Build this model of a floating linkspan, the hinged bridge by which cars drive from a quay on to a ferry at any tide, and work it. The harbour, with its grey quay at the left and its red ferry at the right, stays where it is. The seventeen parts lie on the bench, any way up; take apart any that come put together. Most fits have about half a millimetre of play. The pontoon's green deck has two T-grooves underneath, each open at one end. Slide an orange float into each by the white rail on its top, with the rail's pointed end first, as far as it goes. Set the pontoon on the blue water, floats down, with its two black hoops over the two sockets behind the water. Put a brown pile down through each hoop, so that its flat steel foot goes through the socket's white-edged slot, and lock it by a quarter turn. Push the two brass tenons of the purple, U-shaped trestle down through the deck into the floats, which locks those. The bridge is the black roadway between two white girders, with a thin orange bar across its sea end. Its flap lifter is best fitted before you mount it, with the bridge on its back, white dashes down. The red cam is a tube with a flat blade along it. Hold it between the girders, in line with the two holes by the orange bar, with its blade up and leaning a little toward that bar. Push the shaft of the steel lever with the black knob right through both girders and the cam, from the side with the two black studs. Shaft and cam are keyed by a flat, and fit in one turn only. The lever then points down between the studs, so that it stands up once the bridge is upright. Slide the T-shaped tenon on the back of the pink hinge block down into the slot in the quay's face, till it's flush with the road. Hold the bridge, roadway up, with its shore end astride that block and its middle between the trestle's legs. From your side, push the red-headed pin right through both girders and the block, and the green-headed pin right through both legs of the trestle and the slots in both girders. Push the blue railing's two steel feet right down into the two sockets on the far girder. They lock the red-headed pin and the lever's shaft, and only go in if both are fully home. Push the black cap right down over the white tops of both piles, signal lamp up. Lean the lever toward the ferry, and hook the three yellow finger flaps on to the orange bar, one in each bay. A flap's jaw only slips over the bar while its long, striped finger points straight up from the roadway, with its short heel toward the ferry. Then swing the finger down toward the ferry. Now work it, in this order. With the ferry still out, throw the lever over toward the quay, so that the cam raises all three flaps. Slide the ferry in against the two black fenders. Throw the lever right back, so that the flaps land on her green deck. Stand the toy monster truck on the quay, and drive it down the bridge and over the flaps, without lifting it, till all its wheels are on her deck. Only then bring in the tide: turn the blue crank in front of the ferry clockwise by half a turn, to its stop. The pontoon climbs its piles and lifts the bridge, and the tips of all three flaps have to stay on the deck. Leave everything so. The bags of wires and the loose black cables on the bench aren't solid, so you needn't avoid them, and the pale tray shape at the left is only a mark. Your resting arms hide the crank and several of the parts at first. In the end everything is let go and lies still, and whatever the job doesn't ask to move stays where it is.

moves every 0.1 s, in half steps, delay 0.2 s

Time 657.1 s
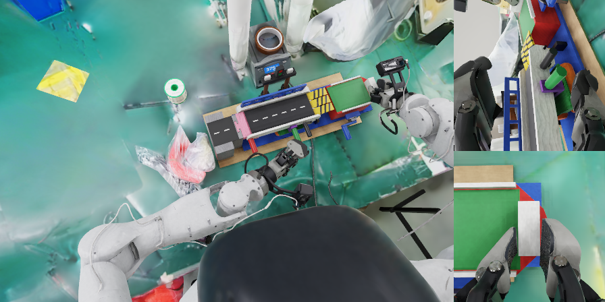C577 R618736355480571567596500529022e643643249 L556722299579527556491594467070e435684233

R467500491
R477498494
R479498494
R479498494
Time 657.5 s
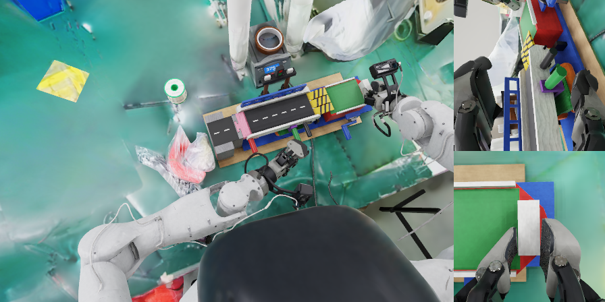C577 R614736354479571567596500529022e643643249 L556722299579527556491594467070e435684233

R477498494
R485498496
R485498496
R483498495
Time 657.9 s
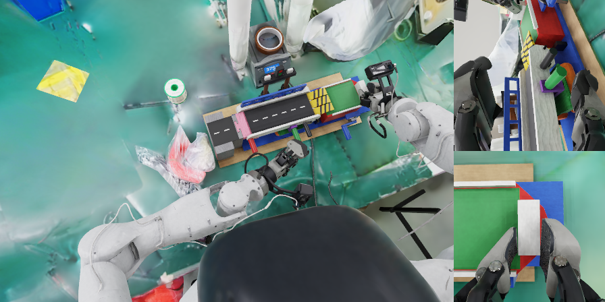C577 R611736353479571567596501529022e643643249 L556722299579527556491594467070e435684233

R485498496
R488498497
R486498496
R488498499
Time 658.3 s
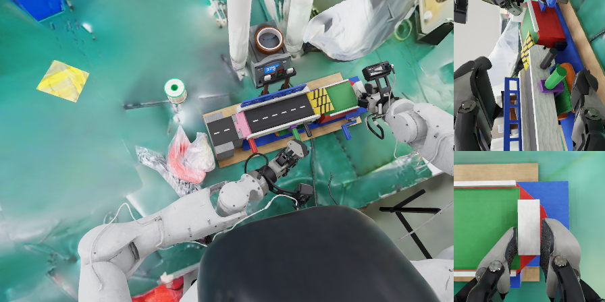C577 R609736352479571567596501529022e643643249 L556722299579527556491594467070e435684233

R492498500
R496498499
R494498498
R494498500
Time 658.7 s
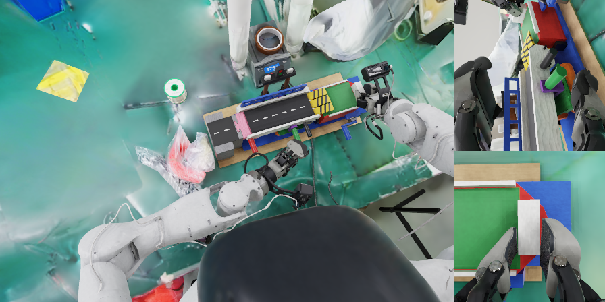C577 R609736352479571567596501529022e643643249 L556722299579527556491594467070e435684233

R496498501
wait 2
R498498499500498500512 L469496500495494496500
R498498499500498500512 L439490502489486495500
R502500501500500500508 L424488504489482493500
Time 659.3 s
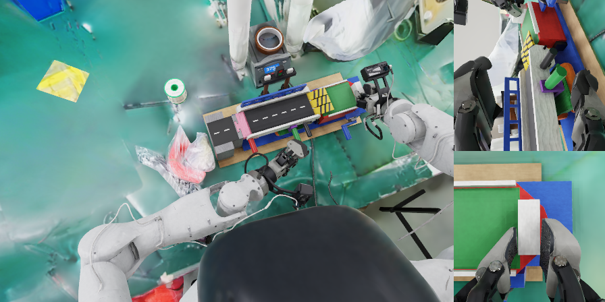C577 R608736352478571567595501530026e643643249 L554722299578527556492594466070e433684232

R508488488 L427484501486480490500
R511474476 L428486499482476489500
R510474480 L446486500488482491500
R498466470504502501500 L447486498488482491500
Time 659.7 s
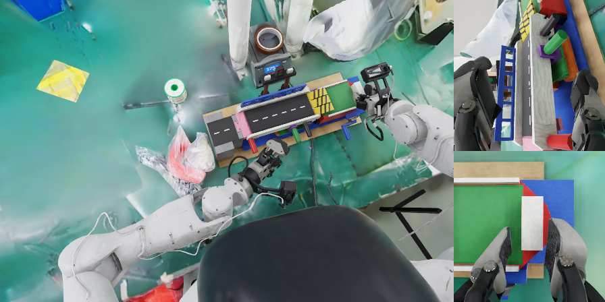C577 R608735350478572566595501531033e644643247 L541720299572529564502590457070e425684226

R489458456505500504500 L435486501484478489500
R488466461505500504500 L446488500488482492500e476504460
R474482466511500505500 L448488500491484494500e478502461
R451494460516500509500 L440488500490484491500
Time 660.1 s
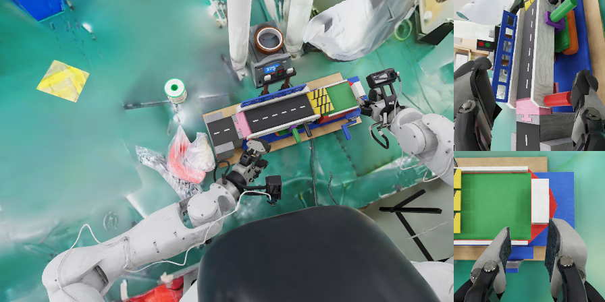C577 R608727342478570568595501530033e647642237 L528717300563531571515585449070e418683219

R442506447516500511500 L429488501488482492500
R465508461507500506500 L456492500493488496500
R464508463507500506500 L458488501495490495500
R455502461516500509500 L440488500491486494500
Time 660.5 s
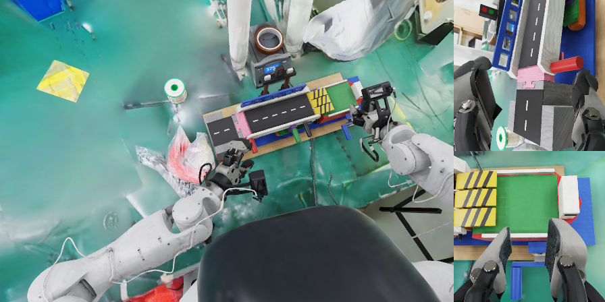C577 R598726335474560575595504530033e648641232 L516716300557533575525580446070e412682212

R441508444516498511500 L423486502489482493500
R465510461507500506500 L454490500493490496500
R461508462509498506495 L460490502493490496500
R453502460516500509495 L452488501489484493500
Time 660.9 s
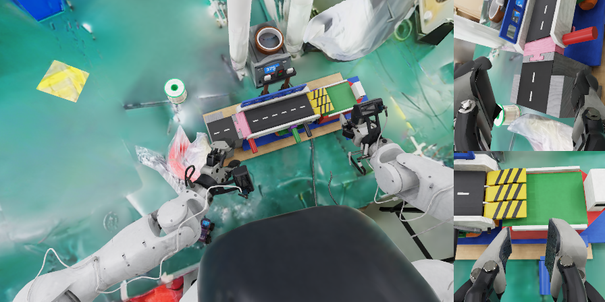C577 R590726328471551581595506530033e648642233 L505714300552536578533575443070e407678207

R439510444513498512500 L437488502488480492500e483490464
R461510462507498506500 L463492500493488494500e490496475
R462510465507500506500 L465492499493488494500
R453506460514500508500 L452490499488484492500
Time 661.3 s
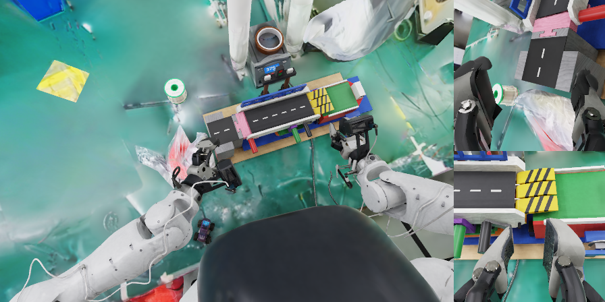C577 R581725321468540586595508531029e647643238 L496712300545539580543570442070e404676203

R438512446514498510500 L441488503488482492500
R462514463505498505500 L464490503495488496500
R474540474501498502500e481534532 L458490501493488496500
R484560483506500502500 L442488499488482491500
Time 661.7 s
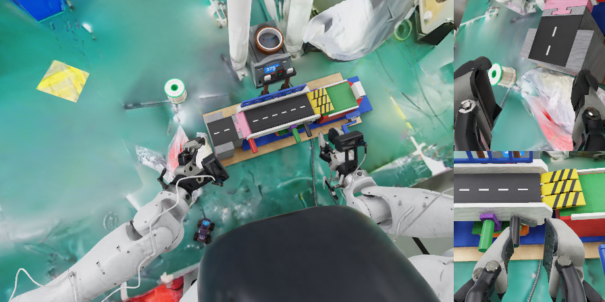C577 R573725315468529590595510531029e644647245 L488711300539543581551563442070e402673199

R483572479 L433486502489480493500
R492544485 L435486501489484493500
R497514497 L429484501489484493500e482472468
L422482504491482494500e482470466
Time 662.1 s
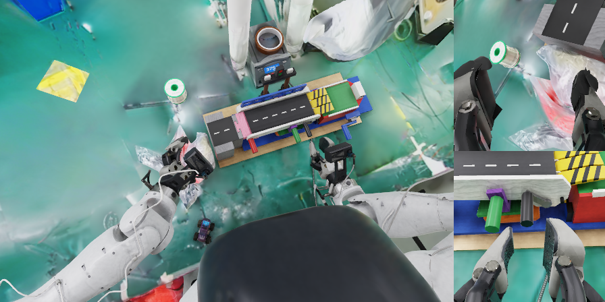C577 R569735311467527590594511532029e639654252 L476709300532548581562554443070e398668195

L454490500495490496500
L454490500493488496500
L440488498488482492500
L433486502489482495500
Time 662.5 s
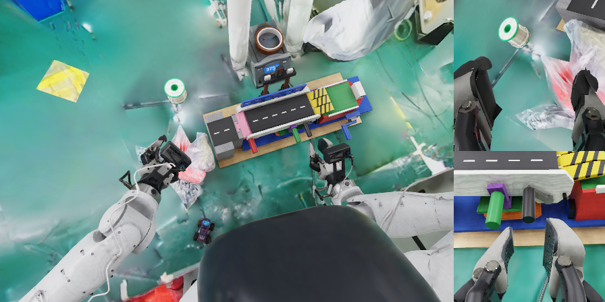C577 R569735311467527590594511531029e639655253 L465707300526552581570547447070e395663190

L435484503489482493500
L429484501486476490500
L441488503489480495500
L443488503489482495500
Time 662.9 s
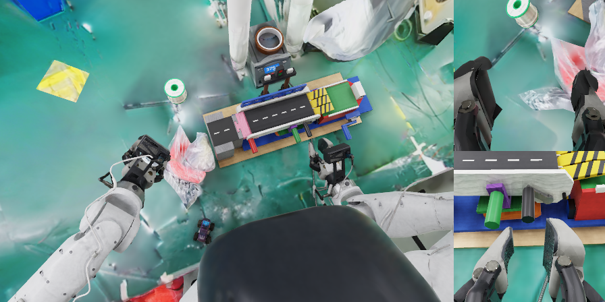C577 R569735311467527590594511531029e638655253 L451704300518559579581537454070e392657188

L433486502486480490500
L434484505489482493500
L434484505493484496500e497484489
L433484502491484495500e495482486
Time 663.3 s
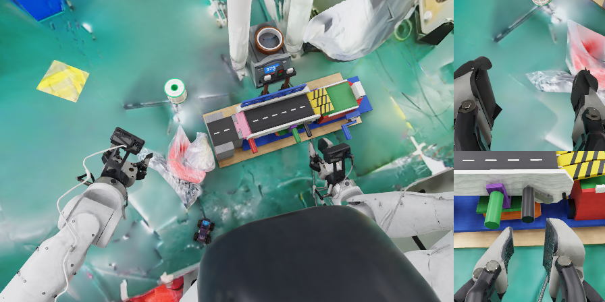C577 R569735311467527590594511531029e638655253 L441703300513565575587529460070e391652186

L423486502489482495500
L449490503494490498500
L449488503493488496500
L440488500488484492500
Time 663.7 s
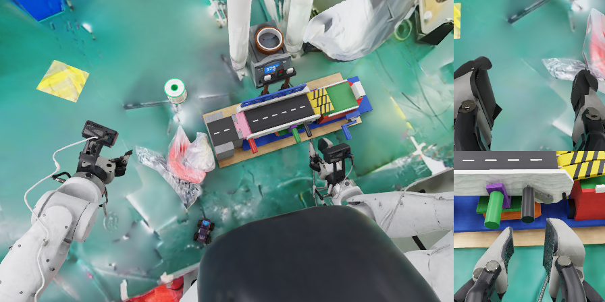C577 R569735311467527590594511531029e638655253 L427700301506570572592523469070e390648184

L424482504489482495500
L427482503489480493500
L425484502486476492500
L443486503489480493500
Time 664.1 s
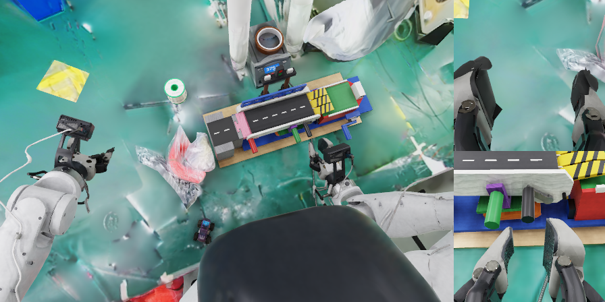C577 R569735311467527590594511531029e638655253 L415698300503576565597514479070e389645184

L445484506490480491500
L439486502486480490500
L443484505489482493500
L455484506493486496500e502518515
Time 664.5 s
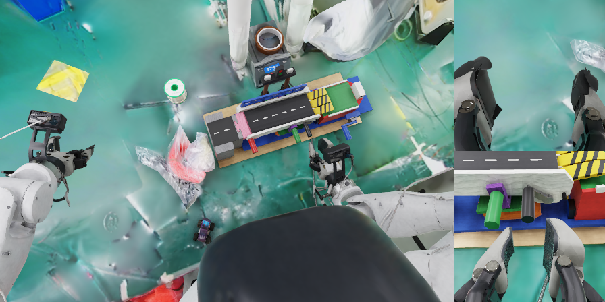C577 R569735311467527590594511531029e638655253 L404697300499581558599508490070e389646185

L462488504495490496500e503516513
L465490505497492495500
L472492503497494497500
L479494502497494497500
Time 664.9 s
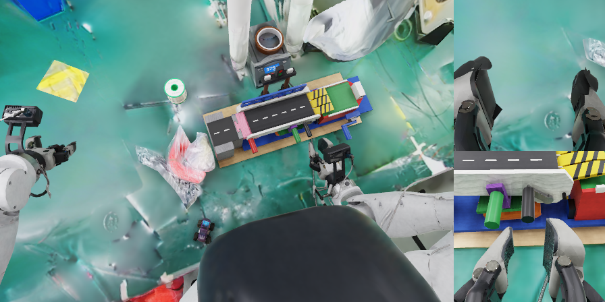C577 R569735311467527590594511531029e638655253 L394695300497585553600504500070e390648189

L483494502
L485496500498496499500
L485496500
L487496501499498498500
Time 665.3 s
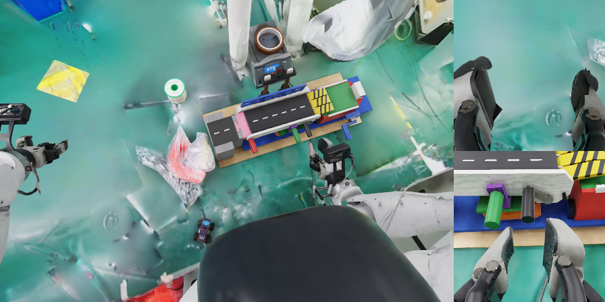C577 R569735311467527590594511531029e638655253 L391694300496586551600502503070e390649190

L487498501499498498500
L489498501498496499500
L494498500
Le498490499
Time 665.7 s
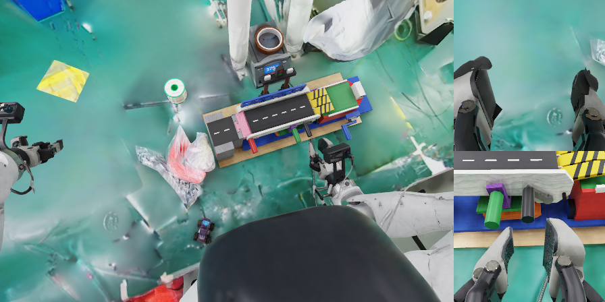C577 R569735311467527590594511531029e638655253 L388693300496587550600501505070e390649191

Le499490498
hold
hold
hold
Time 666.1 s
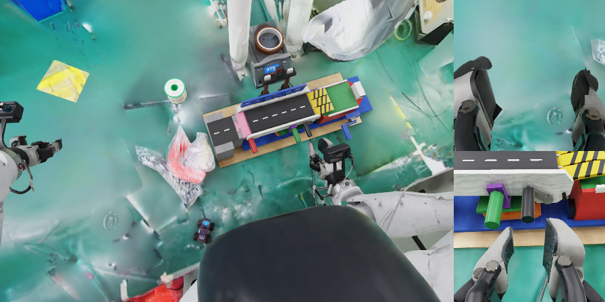C577 R569735311467527590594511531029e638656253 L388693300496587550600501505070e390648191

R490506522501500502500
R482512545
R480510549
R484508543
R491506526502500501490
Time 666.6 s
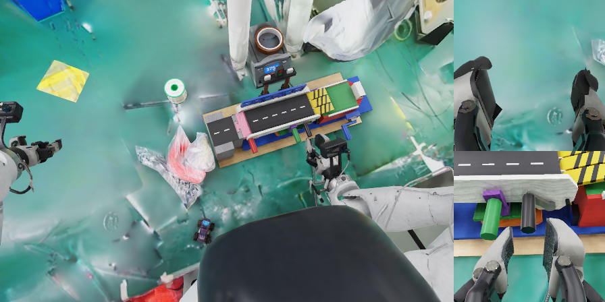C577 R567737316467527590594512531029e636657256 L388693300496587549600502506070e390648191

R494502515502500501490
R505494505500500500492
R513488506
R521484508
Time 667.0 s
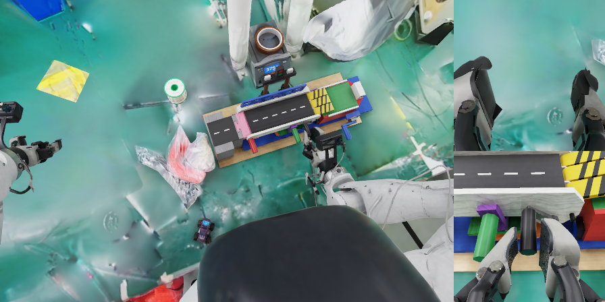C577 R566738321467526591594512531019e635658258 L388693300496587549600502506070e390648191

R525488507
R529494506
R529498506
R529502508
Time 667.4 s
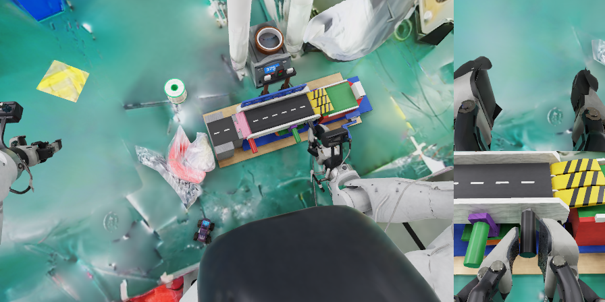C577 R569735323466526591594512532018e637656256 L388693300496587549600502506070e390648191

R527506507
R519506505
R514508504
R514508504
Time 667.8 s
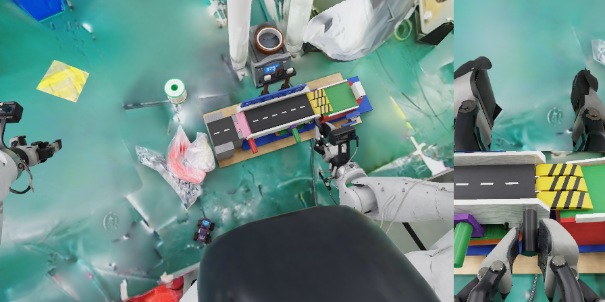C577 R574736324466526591594512531018e638654254 L388693300496587549600502506070e390648191

R514510502e505504491
R511508499
R510510501
R510510503
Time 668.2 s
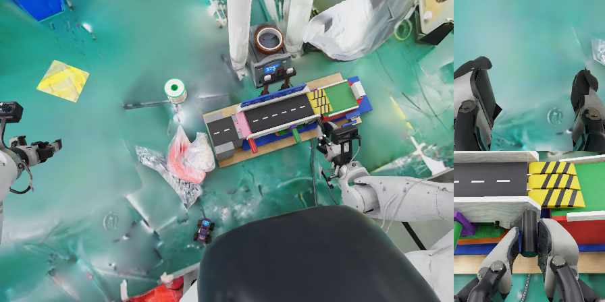C577 R576737325466526591594512532018e638654254 L388693300496587549600502506070e390648191

R508506502
hold
hold
hold
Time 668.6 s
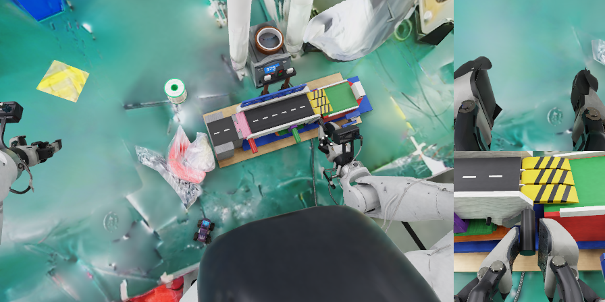C577 R578738325467526591594512531018e638655253 L388693300496587549600502506070e390648191

R500500500500500500509 L526514488494504500500
R500500500500500500509 L551526474485506500500
R501500498500500500506 L565530468483508502500
L545520481489504501500
R502498492 L545520481487506503493
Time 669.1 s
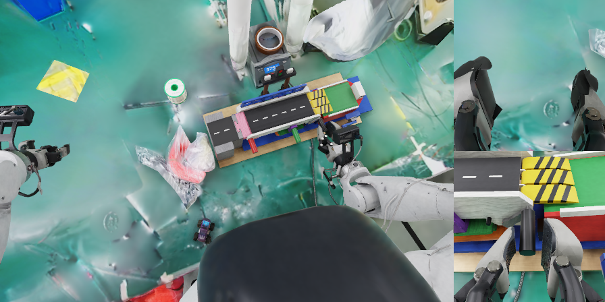C577 R578738325467526591594512531026e639655253 L395697296497590543600502503070e390649192

R504496486 L554526475481506503493
R505496481 L568530473479508501495e501500525
R504498485 L546518484487506501500e498488516
R509496474 L541516480489506503495
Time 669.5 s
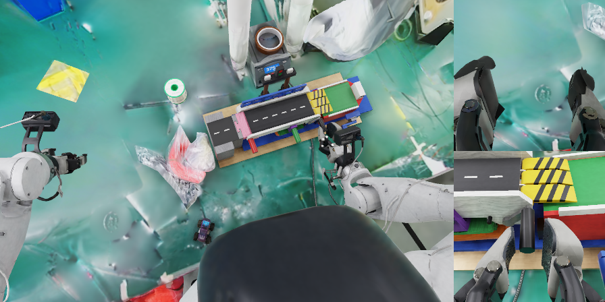C577 R578738324466525591594512531026e639654252 L405702291497595531600503500063e390650195

R513490460 L551522474489506503495
R518490449 L568530471485508500500
R512494464 L547520480489504501500
R505498483 L545520481489506501495e500490523
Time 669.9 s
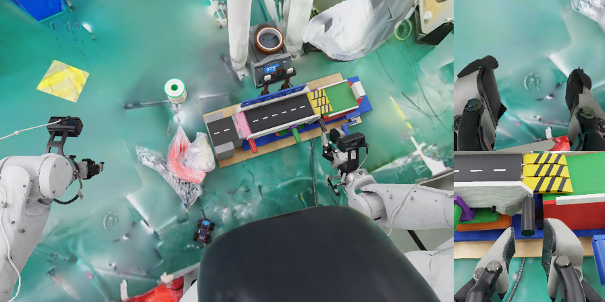C577 R581736317466525591594512532026e641653249 L415707286496597523600505496059e391650198

R499500496 L552524475483508502500e501484534
L560528469478508504500
L544518483487506503500
L545518481489506501500
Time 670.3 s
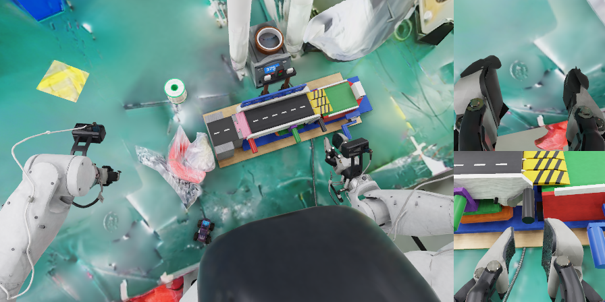C577 R581735315466526591594512531026e642651247 L425712281496599512600505493055e391649203

L553524473485506502500
L565528468481508503500e509476552
L540516482489506503500
L540516484489506501492
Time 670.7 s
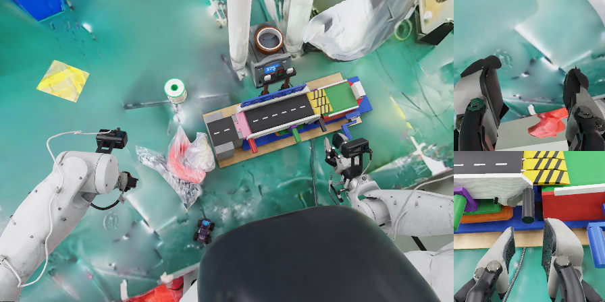C577 R582736315467526591594512531026e642651247 L433716277495600503599505489055e392647210

L552524475485506502492
L565530468483508502495
L539520480489506503500
L539520480487506503500e521490543
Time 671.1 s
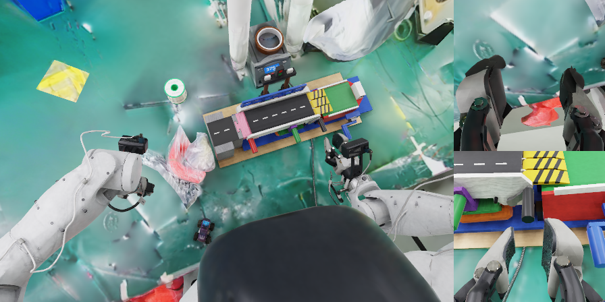C577 R582736315467526591594512531026e642651247 L445721271494599492599505485047e396645220

L551524474481506503500e530490556
L560528471479508502500
L538518481487506503500
L541520480489504501500
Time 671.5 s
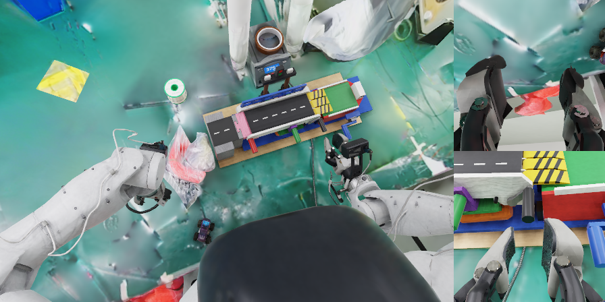C577 R582736315467526591594512531026e642651247 L454726266492598480598504481047e401645229

L552524475487504503500e537498547
L563530467485506502500e547498554
L536520483491506502500
L538520481487506503500
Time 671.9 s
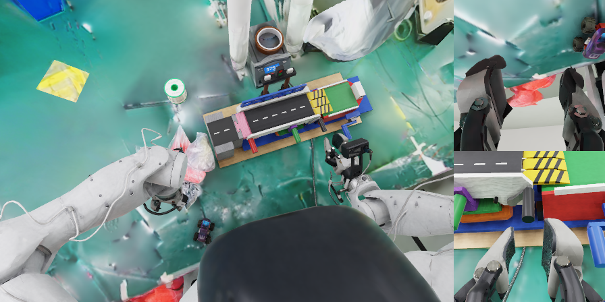C577 R581736315467526591594512531026e642651247 L464731261490595472597503478047e408646238

L551524474481506503500
L561528467479508502500e563508550
L541522478487506501500e548494538
L528516487491506502500
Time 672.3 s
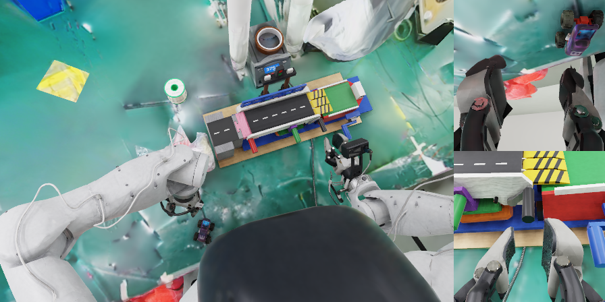C577 R582736315467526591594512531026e642651247 L474735256488591460597501474047e416648245

L528516487491504502500
L531516484491504502500
L525512484491502502500e535490522
L520510487494502500500e531480523
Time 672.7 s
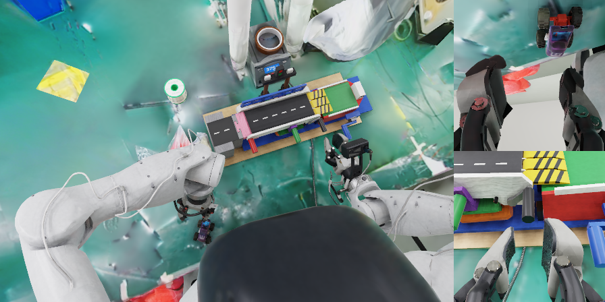C577 R581736315467526591594512531026e642651247 L479738254486589457596501471047e423648250

L511508497
L509506496498502501500
L512504495
L512506493496502501500e525482515
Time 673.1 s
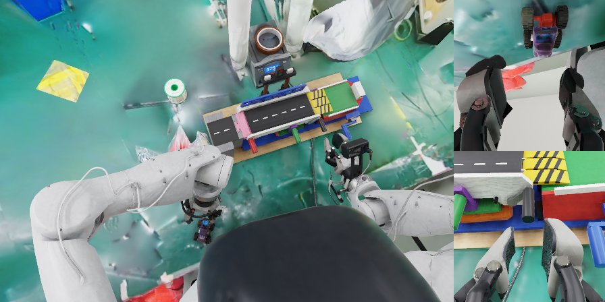C577 R581736315467526591594512531026e642651247 L483740252485587454596501471047e429646254

L513506491e530476519
L506506500498504501500
hold
hold
